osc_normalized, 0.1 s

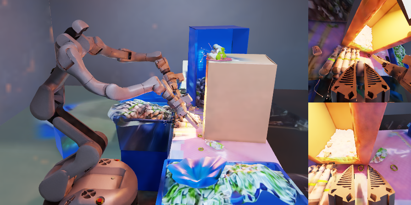R 732 1 81, 67 1 -74, 0 -100 -2, 50. L 641 205 152, 48 -47 -74, 3 -84 55, 30. Camera 637 -1707 850, -10 93 -34, 99 10 0

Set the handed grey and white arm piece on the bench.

[-0.068, 0.003, 0.051, 0.026, -0.001, -0.001, 0.14, 0.007, -0.036, 0.005, -0.027, -0.008, -0.009, 0.53]
